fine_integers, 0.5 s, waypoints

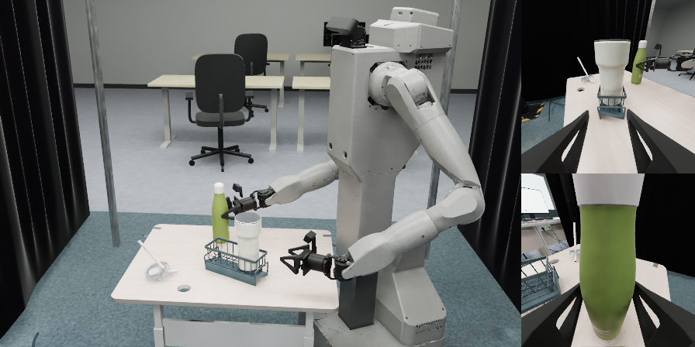R 551 -225 132, 99 11 -13, 11 -99 0, 70. L 430 224 142, 65 -76 -5, -76 -65 -1, 58. Camera 1021 1658 1012, -30 -89 -34, -95 32 0
55147,-22459,13178,-23011,-1285,-20268,7049,43042,22377,14230,17570,-8222,16766,5772

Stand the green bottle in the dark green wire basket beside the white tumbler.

55976,-18136,19498,-22934,-1414,-20166,2907,43049,22331,14272,17560,-8231,16779,5832
